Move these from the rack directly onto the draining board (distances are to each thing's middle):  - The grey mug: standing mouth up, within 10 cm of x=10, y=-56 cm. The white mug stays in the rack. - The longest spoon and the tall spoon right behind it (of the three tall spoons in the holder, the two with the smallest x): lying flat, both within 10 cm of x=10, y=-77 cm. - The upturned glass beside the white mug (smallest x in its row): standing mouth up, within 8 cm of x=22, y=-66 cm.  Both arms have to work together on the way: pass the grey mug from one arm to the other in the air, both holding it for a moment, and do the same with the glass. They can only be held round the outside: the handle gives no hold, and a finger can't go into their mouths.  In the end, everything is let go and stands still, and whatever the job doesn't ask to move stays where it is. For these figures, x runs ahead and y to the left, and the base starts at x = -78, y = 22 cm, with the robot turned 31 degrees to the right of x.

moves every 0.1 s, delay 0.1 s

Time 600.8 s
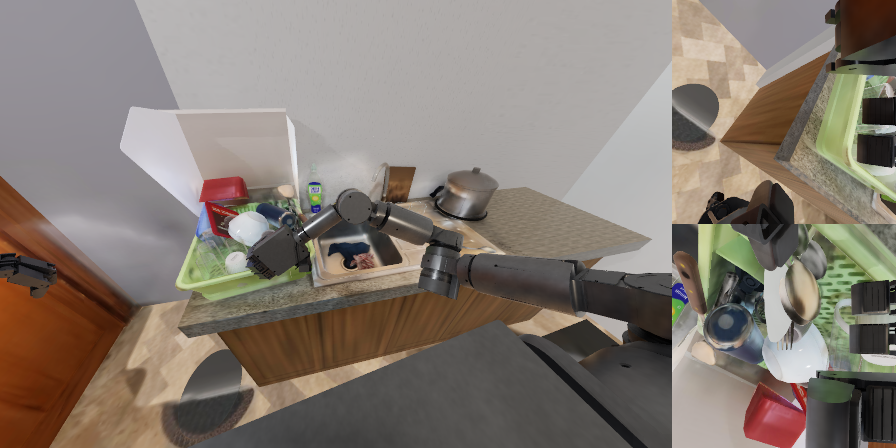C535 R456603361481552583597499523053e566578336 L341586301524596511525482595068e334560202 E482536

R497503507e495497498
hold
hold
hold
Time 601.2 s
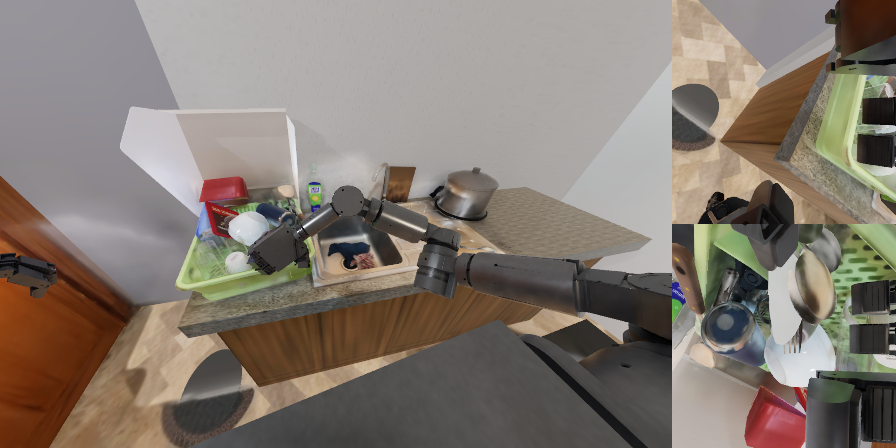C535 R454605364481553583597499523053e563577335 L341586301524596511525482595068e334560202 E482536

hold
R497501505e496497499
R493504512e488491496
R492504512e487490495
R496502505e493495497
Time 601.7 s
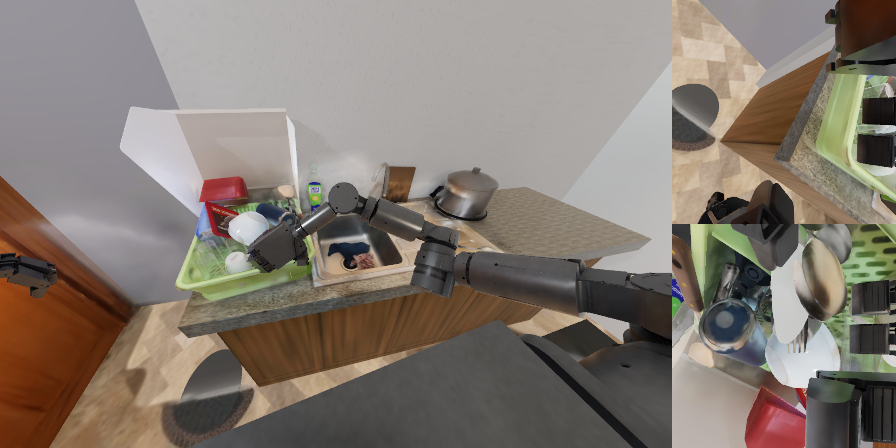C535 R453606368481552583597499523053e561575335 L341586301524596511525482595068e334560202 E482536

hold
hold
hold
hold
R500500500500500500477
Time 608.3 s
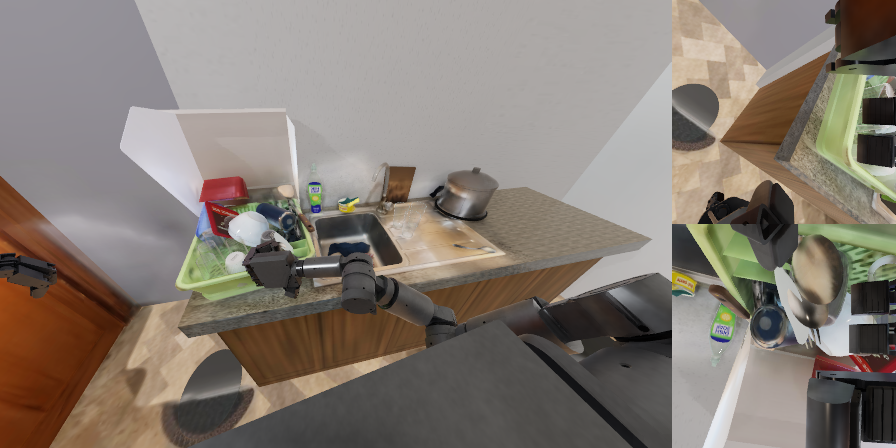C535 R457606358501530595595530489053e564617306 L341586301524596511525482595068e334560202 E482536

R509503504504507503500e500511478
R506502502502504502500e500506487
R503501501e500502495
hold
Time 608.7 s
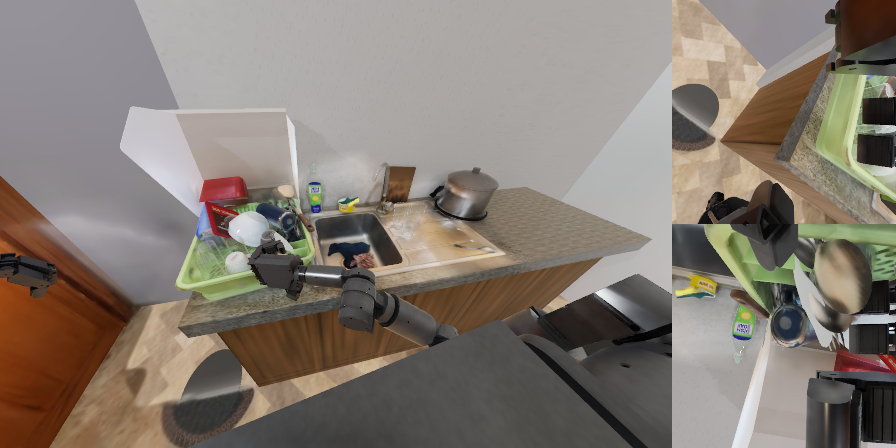C535 R460607360508526596592534483053e564621298 L341586301524596511525482595068e334560202 E482536

hold
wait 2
R500501501500501500491
R500502503500502500492
R500502503500501501505
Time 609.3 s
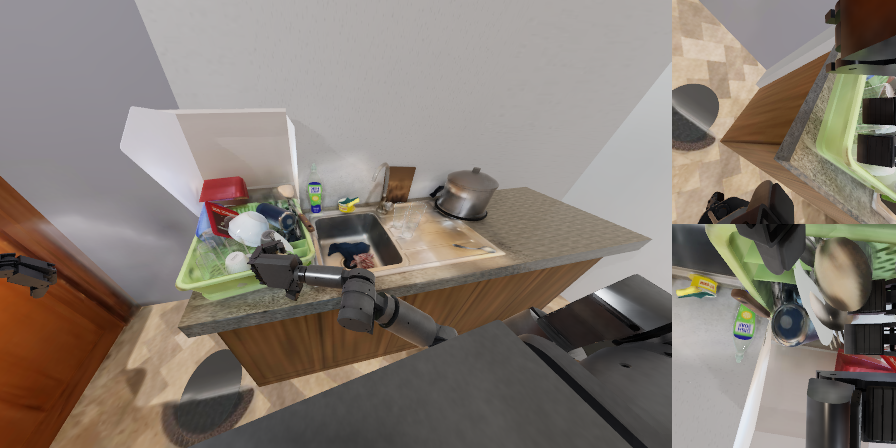C535 R460607360509526596592535482043e564621297 L341586301524596511525482595068e334560202 E482536

R500503503
R500502502501501500500e494502488
R500502502501501500493e492502485
R501504501499501500493
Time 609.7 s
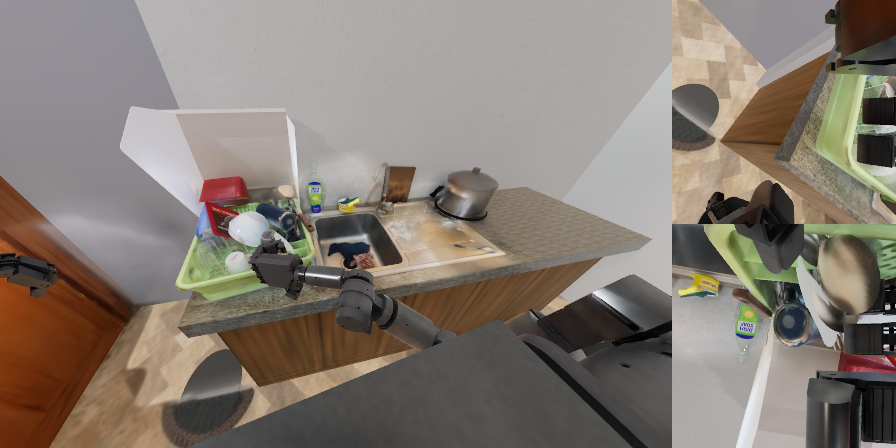C535 R460607361510525596592535482039e563622295 L341586301524596511525482595068e334560202 E482536

R501502502
R500501502500501501500
R500502502
R500502502
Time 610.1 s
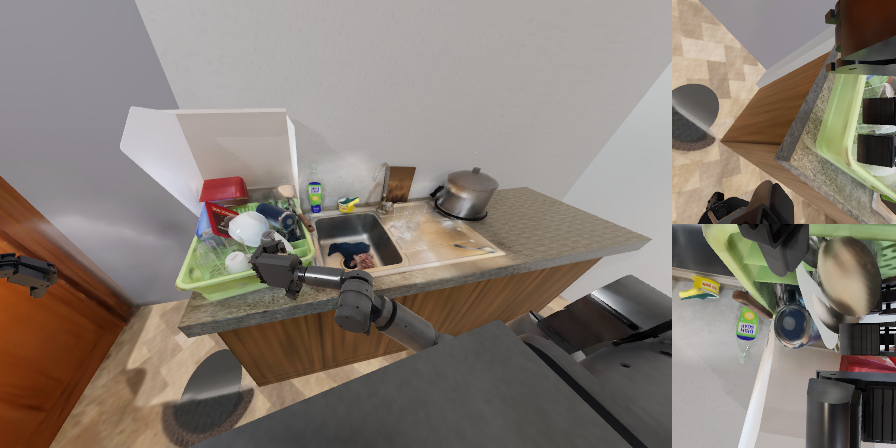C535 R460608361510525596591536481035e562622293 L341586301524596511525482595068e334560202 E482536

Re496500493
R500501501501501500500e495500492
R500502501
R500502502
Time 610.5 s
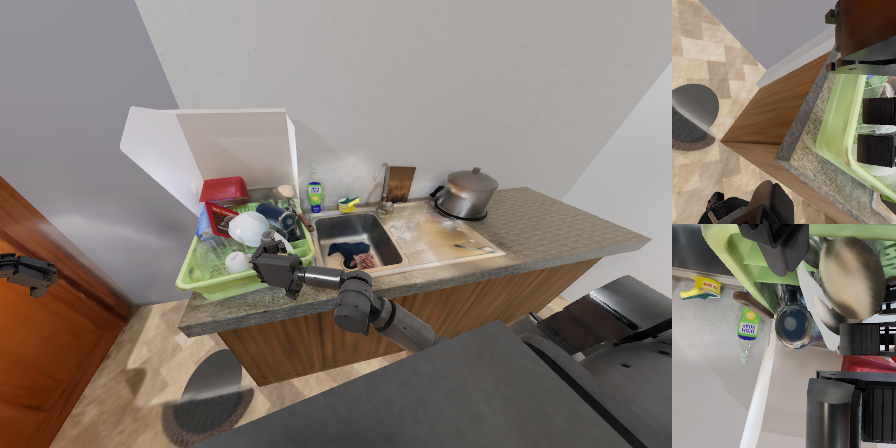C535 R460608362511525596591536480035e561622291 L341586301524596511525482595068e334560202 E482536

R500502502500501500500
R501502502
hold
hold
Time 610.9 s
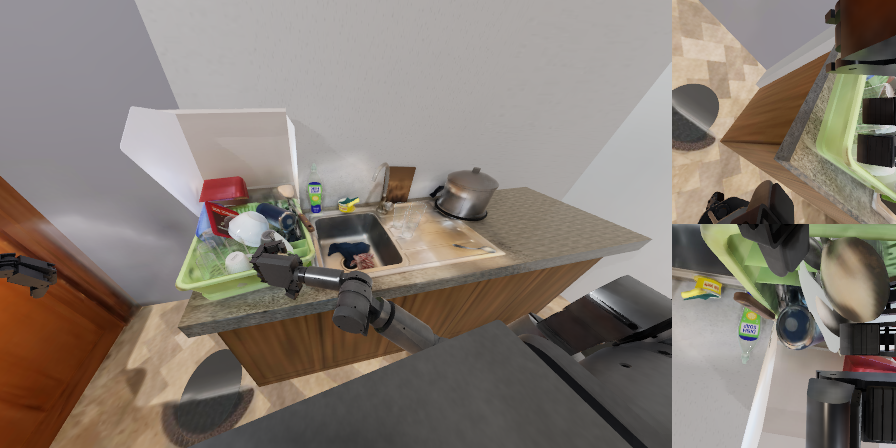C535 R460609363512524596591537480035e561622291 L341586301524596511525482595068e334560202 E482536

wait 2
R499499500500502499491
R499497500499503497491
R500497501499502496496
R500498501500502497495
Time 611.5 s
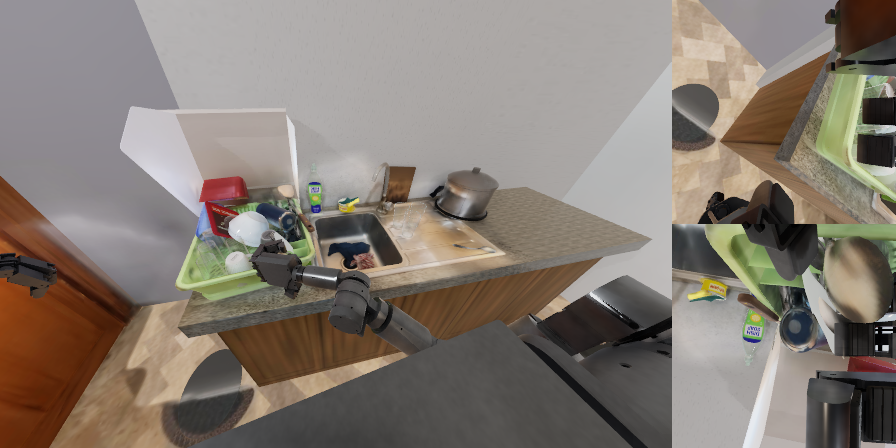C535 R460609363515525596591534476022e559621289 L341586301524596511525482595068e334560202 E482536

R499499500500501499505
hold
hold
hold
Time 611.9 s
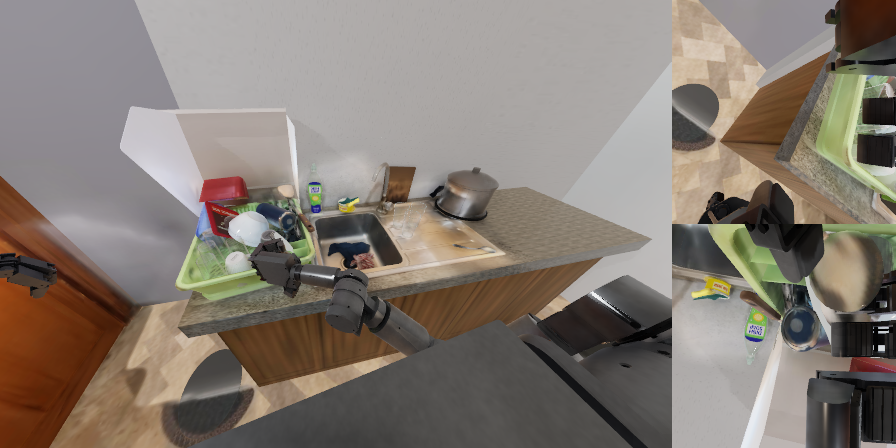C535 R460608363517525595591532475019e557621289 L341586301524596511525482595068e334560202 E482536

R500500500500500500494
R500500500500500500494
hold
hold
hold
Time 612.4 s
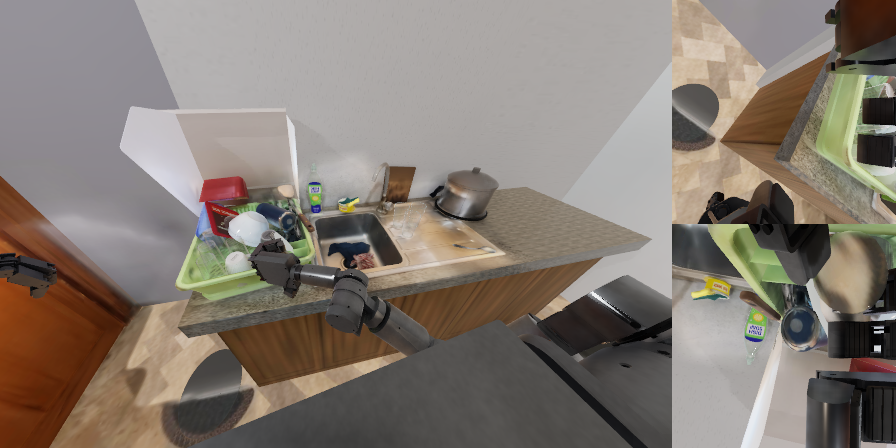C535 R460608363517525595591532475012e557621289 L341586301524596511525482595068e334560202 E482536

hold
R500500500500500500496
hold
hold
hold
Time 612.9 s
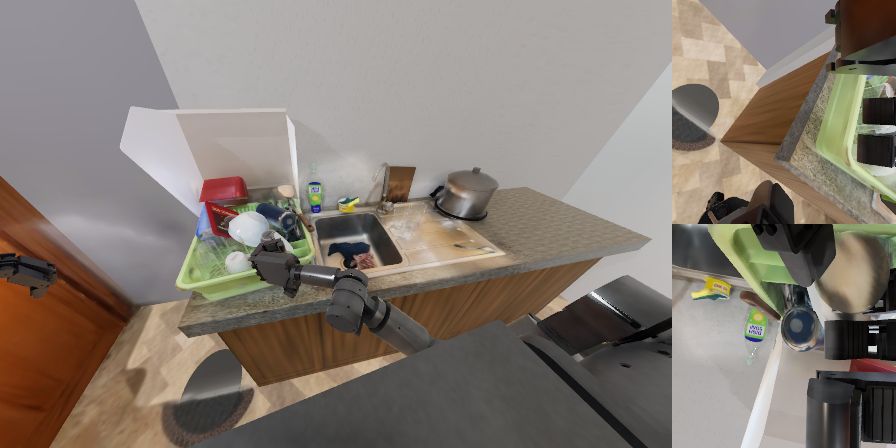C535 R460608363517525595591532475007e557621289 L341586301524596511525482595068e334560202 E482536

hold
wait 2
R500500500500500500495
R500500500500500500495
hold
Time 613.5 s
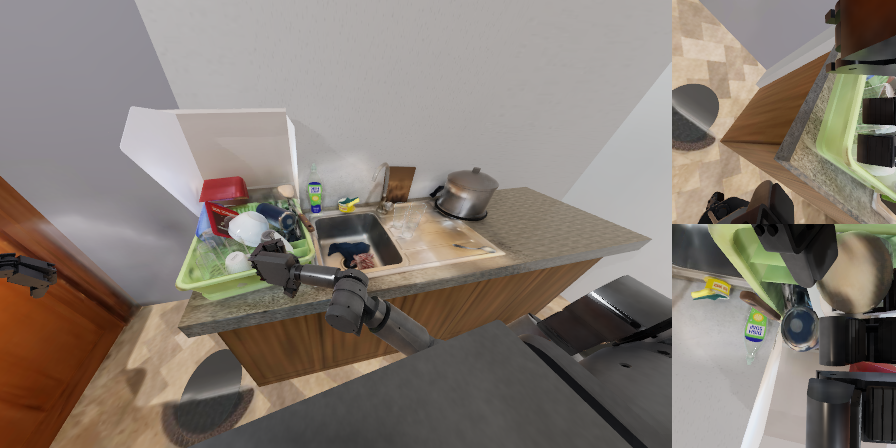C535 R460608363517525595591532475000e557621289 L341586301524596511525482595068e334560202 E482536

hold
hold
hold
hold
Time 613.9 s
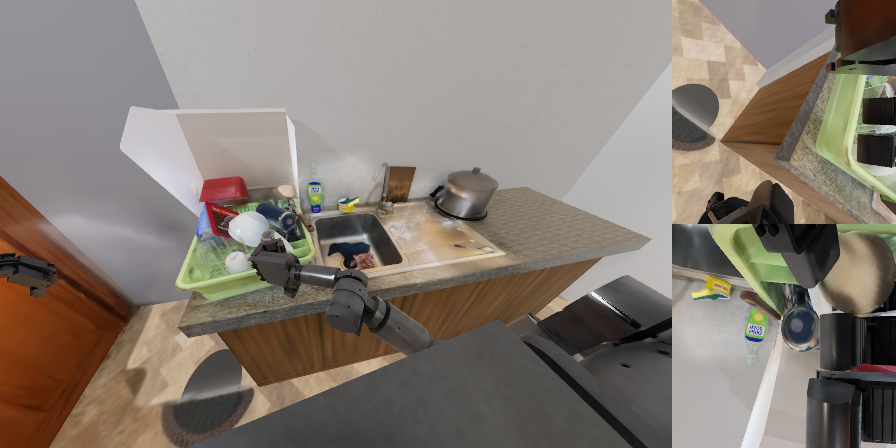C535 R460608363517525595591532475000e557620289 L341586301524596511525482595068e334560202 E482536

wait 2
R500497500498500498500
R499493500497500497500
R498489500495498496500
R497487500494497494500
R496486499495496495500
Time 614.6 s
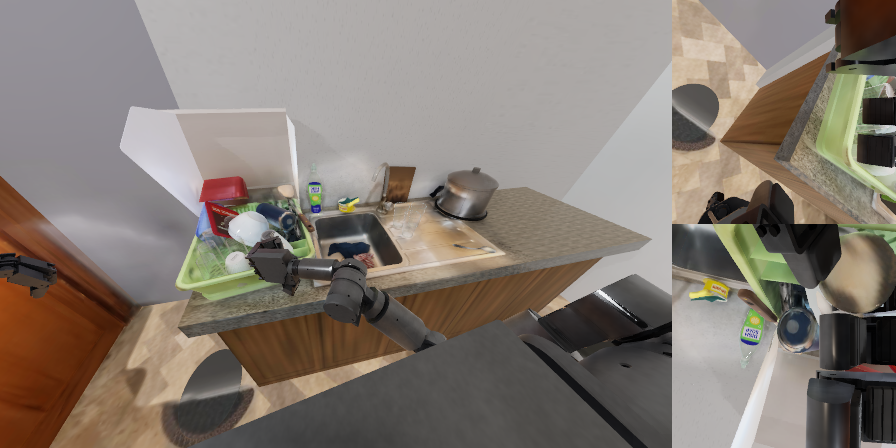C535 R459605363517529594594525476000e554617293 L341586301524596511525482595068e334560202 E482536

R495486498496496496500e497483528
R495486498496496496500e499482530
R496487499496496496500
R496488498496496496500
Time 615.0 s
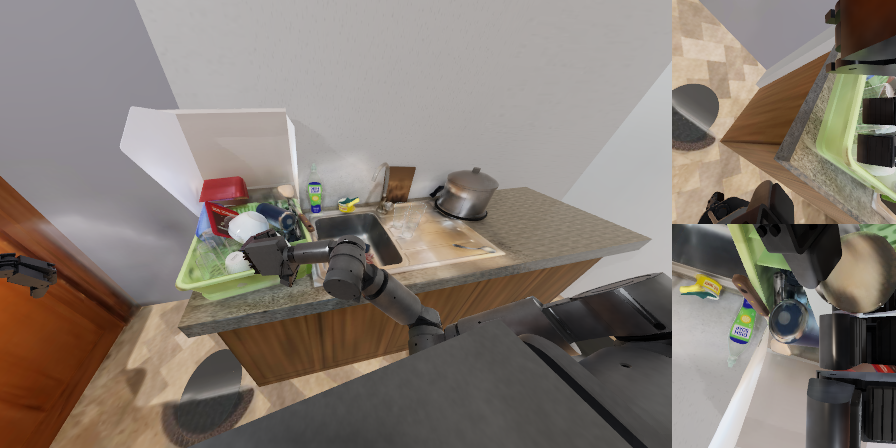C535 R457599362513535593596517480000e551609303 L341586301524596511525482595068e334560202 E482536

R496487498497495497500
R495486497497495497500e501481523
R495487497497495497500e502478525
R496486498498495497500
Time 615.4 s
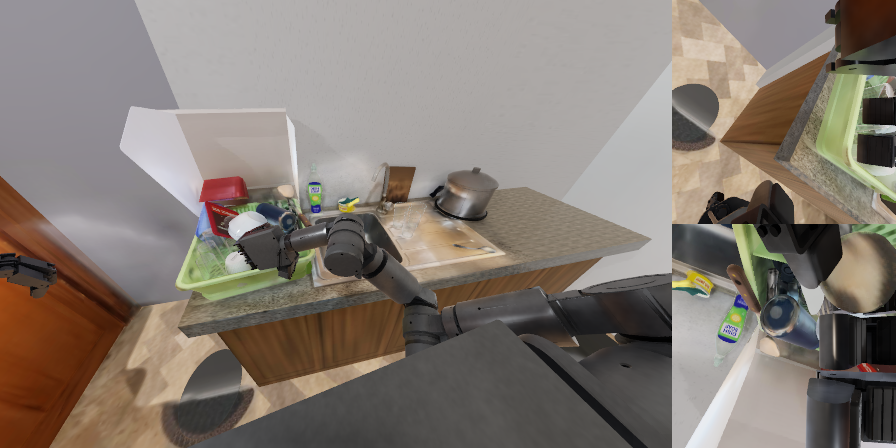C535 R455594361508540591598512486000e549601311 L341586301524596511525482595068e334560202 E482536

R497489498497496497500
R497489498497496497500
R497487498497495497500e502477518
R497486498497495497500e504475520
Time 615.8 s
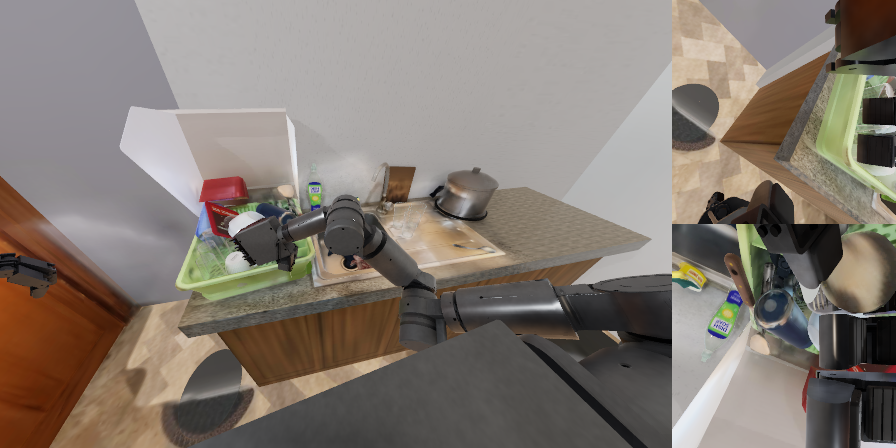C535 R454589360504544590599506492000e548593316 L341586301524596511525482595068e334560202 E482536

R498485499497495497500
R497486498497495497500
R497488499497496498500
R499488499497496498500
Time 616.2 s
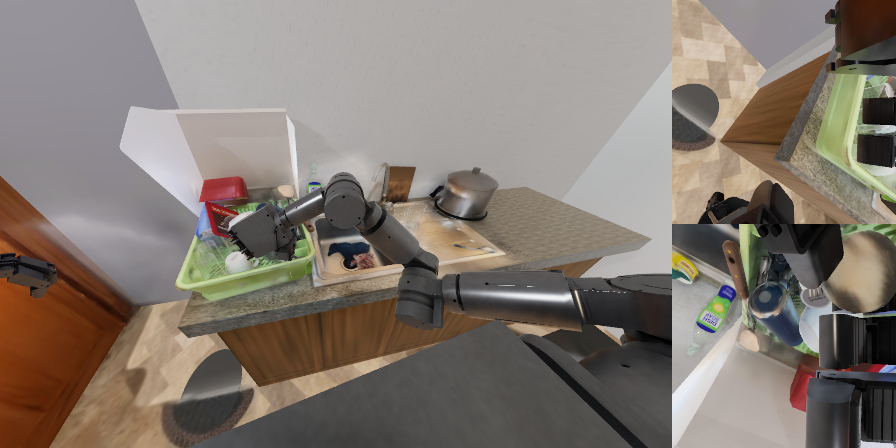C535 R453584360500548588600501499000e548582323 L341586301524596511525482595068e334560202 E482536

R502487500496495497500e504472514
R502485500496494496500e505468514
R502485501496494496500
R502486500496495497500
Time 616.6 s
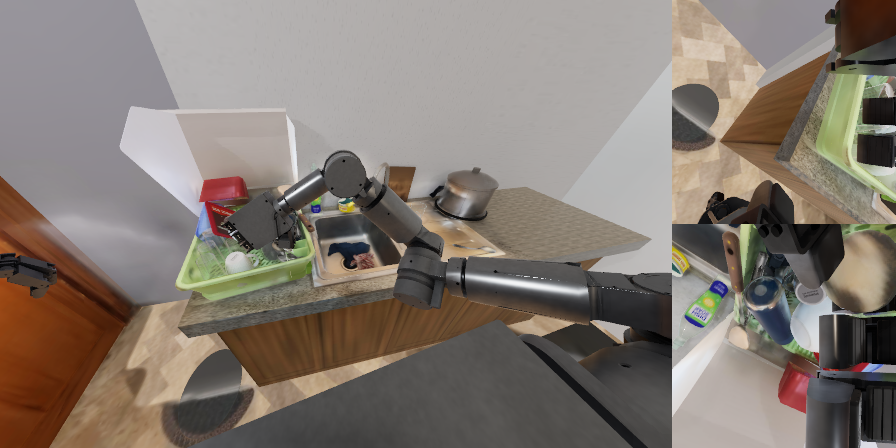C535 R453578360496553585600497507000e548572326 L341586301524596511525482595068e334560202 E482536

R501493499498498499500
R500498499
hold
hold
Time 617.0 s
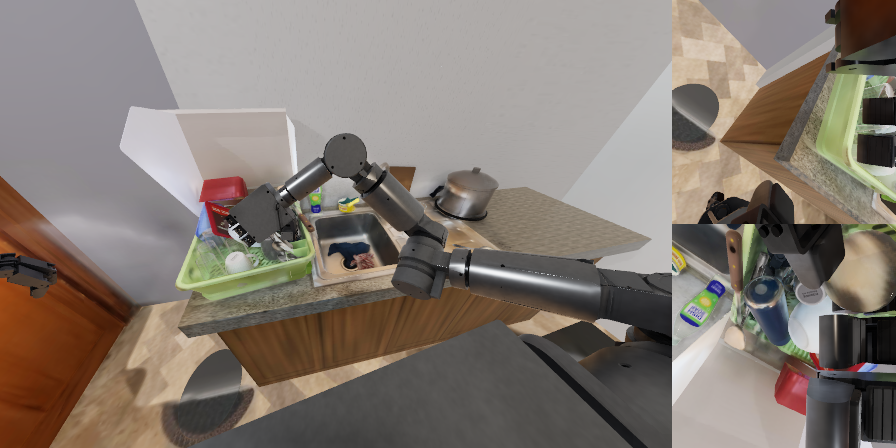C535 R454576360494555583599495510000e549567327 L341586301524596511525482595068e334560202 E482536

hold
R504501506499501500500e502501502
R516502522496506502500e510505507
R534503542493512504500e522512514
R553505560490518506500e533517518
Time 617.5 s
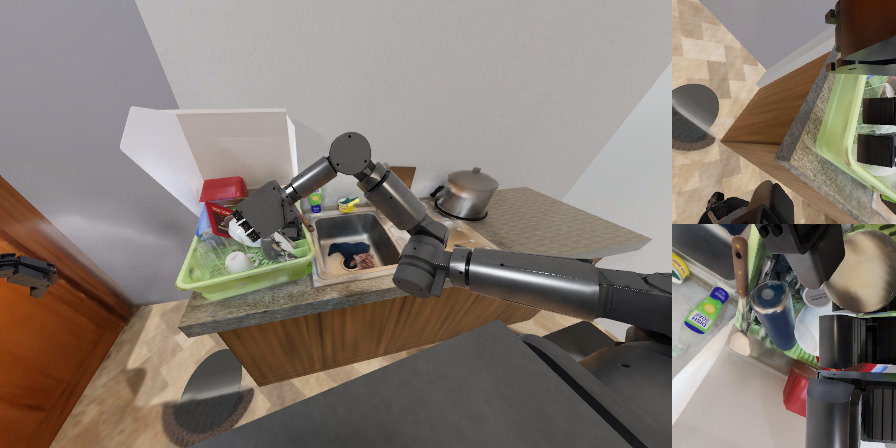C535 R458576366498559581600497504000e552568329 L341586301524596511525482595068e334560202 E482536

R573505573489523509500e543521520
R591503579490526510500e552523519
R609500580490529511500e559520516
R624494574492531513500e563519512
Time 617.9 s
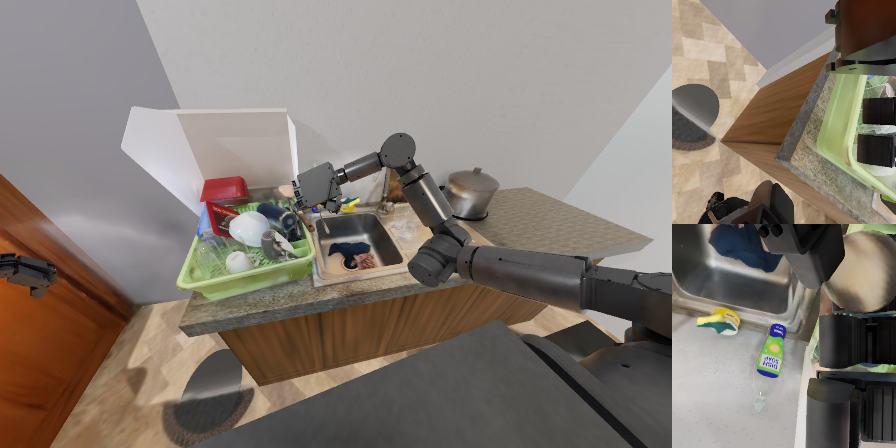C535 R492577397516572567594509468000e571576337 L341586301524596511525482595068e334560202 E482536

R635488564496532512500e566517506
R639482550499532511500e565512500
R636476534502530510500e562508495
R629470519504527509500e557504492
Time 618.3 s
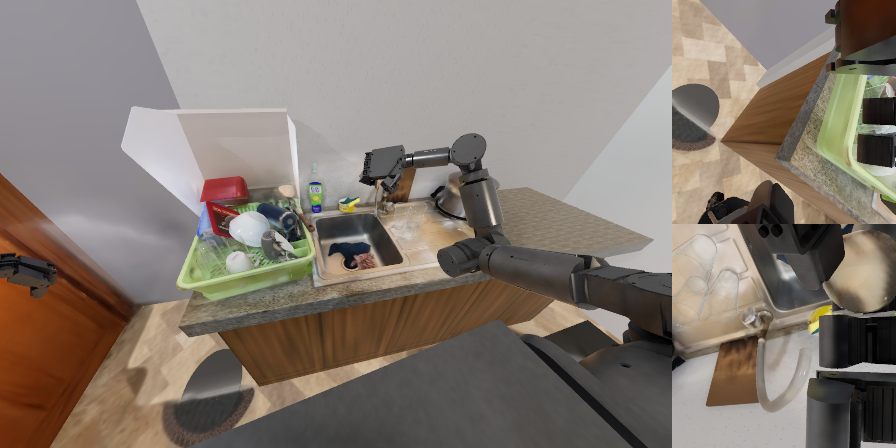C535 R550571423530580552566521428000e598582339 L341586301524596511525482595068e334560202 E482536

R613469506505523507500e549500490
R591470498506519505500e540498490
R565475494505513504500e529498491
R538485495503507502500e517497495
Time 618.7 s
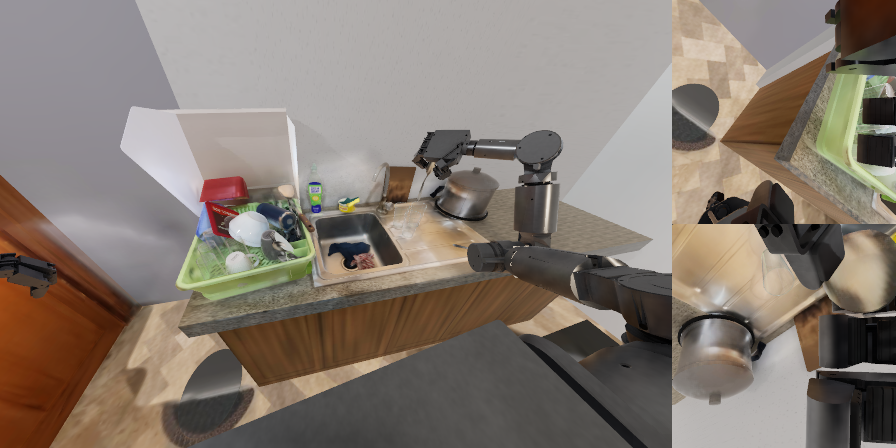C535 R595558425537580547537533413000e617583335 L341586301524596511525482595068e334560202 E482536

R514494498501503500500e506499498
hold
hold
hold
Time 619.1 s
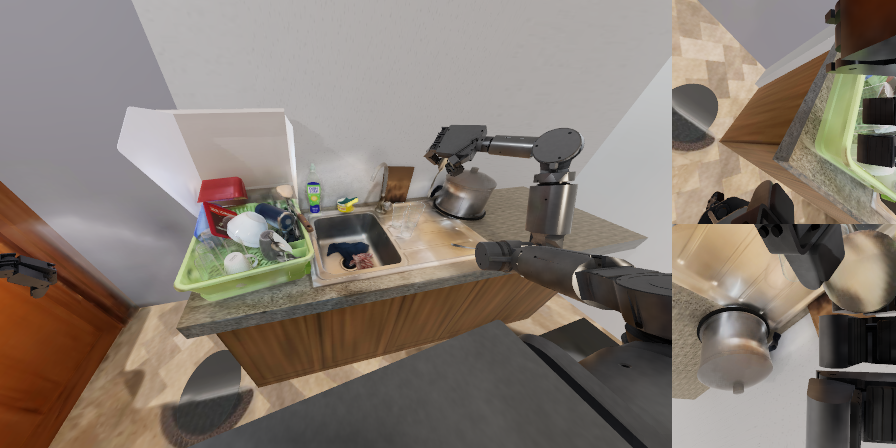C535 R601555424539580546533535412000e621583334 L341586301524596511525482595068e334560202 E482536

hold
R502502502500501503500e499503499
R511509509499504510500e498508497
R523519517497508518500e498515494
R536529522496513526500e497521490
R550540523496517531500e495526487
